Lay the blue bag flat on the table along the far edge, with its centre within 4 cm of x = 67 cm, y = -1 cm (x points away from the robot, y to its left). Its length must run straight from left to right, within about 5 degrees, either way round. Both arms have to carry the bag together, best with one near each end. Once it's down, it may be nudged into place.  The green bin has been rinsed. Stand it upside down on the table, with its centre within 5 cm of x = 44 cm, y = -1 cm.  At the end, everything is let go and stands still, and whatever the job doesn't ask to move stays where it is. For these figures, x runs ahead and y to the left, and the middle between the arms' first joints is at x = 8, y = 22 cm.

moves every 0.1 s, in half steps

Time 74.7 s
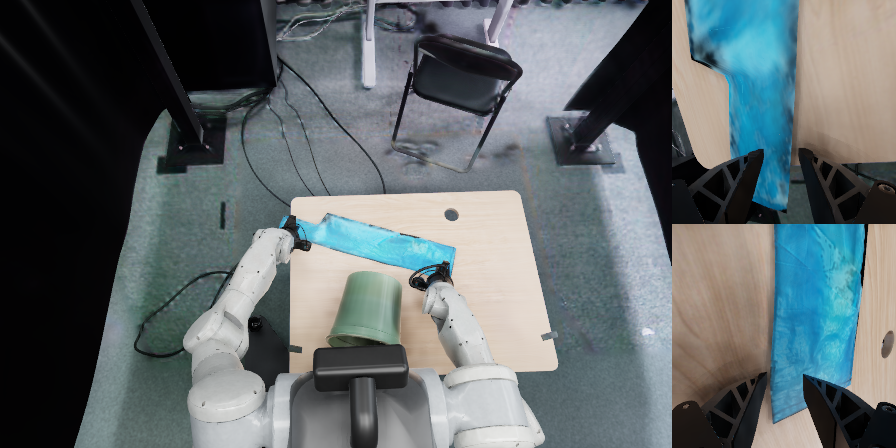C567 R580827342516583554523444580029e588744237 L463827376513589544475546415028e434736278

R499508506 L501506506
R498506502 L503502504
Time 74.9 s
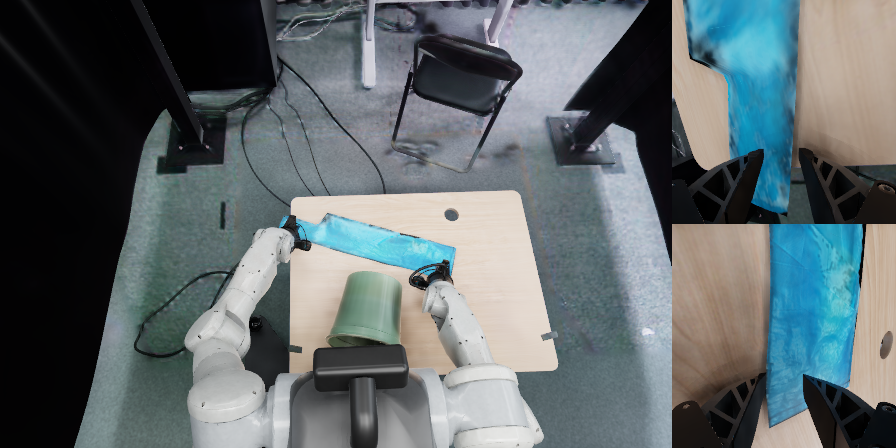C567 R580827343516583554523444579029e588744237 L463827376513589544475546415028e435736279

R498508500 L501504504
R500500500 L500500500
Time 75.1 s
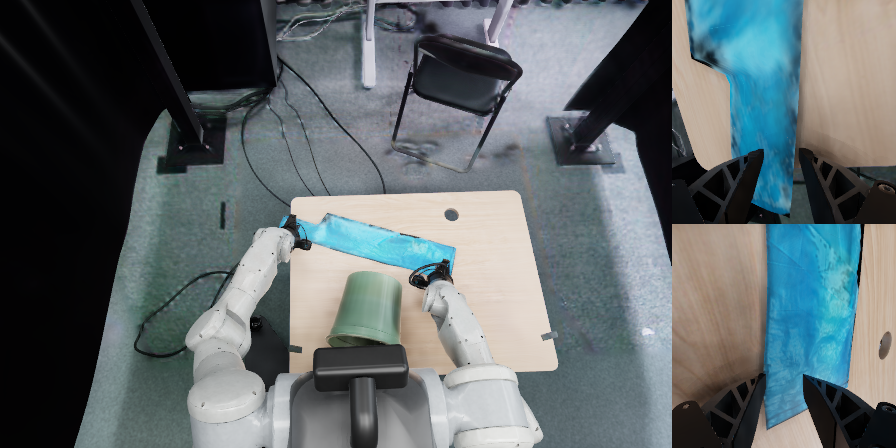C567 R580827343516582554523443579029e588744238 L464827377513589545475546415028e435736279

R500500500500500500500 L500500500
hold
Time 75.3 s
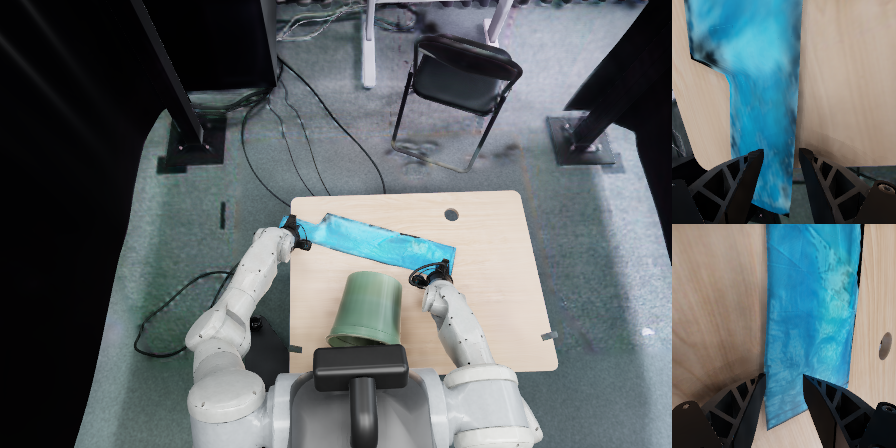C567 R580827343516582554523443579029e588744238 L464827377513589545475546415028e435736279

hold
hold
R500504498500500500471 L500504500500500500471
